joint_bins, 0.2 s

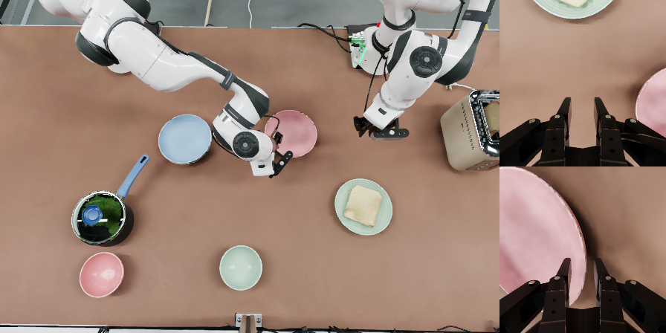R joints 29 59 28 -75 3 128 -6, 410 92 35, -34 27 -90, 68 -59 -43, 28. L joints -16 -10 -5 -149 -1 139 -21, 405 383 176, 0 0 -100, 2 -100 0, 28. Camera 834 9 1055, -33 0 -94, -1 100 0

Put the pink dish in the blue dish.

128 128 128 128 128 128 128 82 128 128 128 128 128 128 128 81
